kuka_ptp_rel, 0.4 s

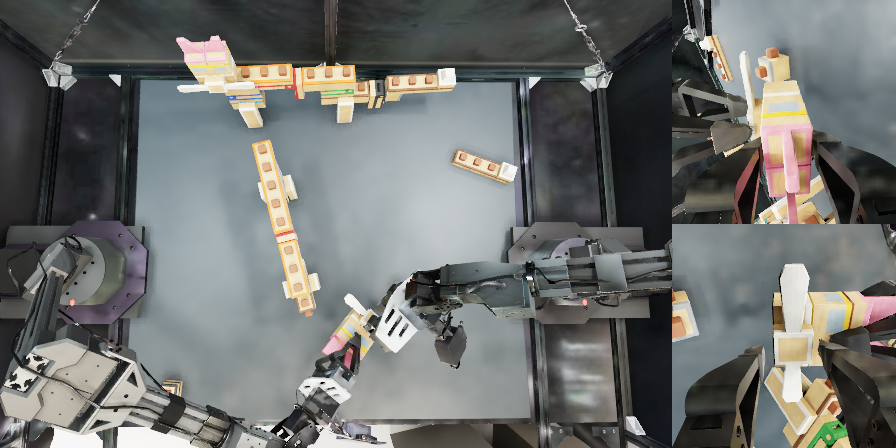R joints 5 -2 37 26 34 -151, -87 -84 97, -31 38 -87, -66 58 48, 40. L joints -36 37 -3 69 70 -23, -128 -43 85, 63 -59 -50, -32 38 -87, 31. Camera 0 0 850, 11 -2 -99, 0 -100 2

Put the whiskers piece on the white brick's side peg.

R: PTP_REL {A1 0.99, A2 -3.59, A3 0.20, A4 -1.78, A5 2.12, A6 1.55}
R: GRIP(40.9)
L: PTP_REL {A1 -0.06, A2 -0.22, A3 0.12, A4 0.23, A5 -0.19, A6 -0.37}
L: GRIP(0.0)
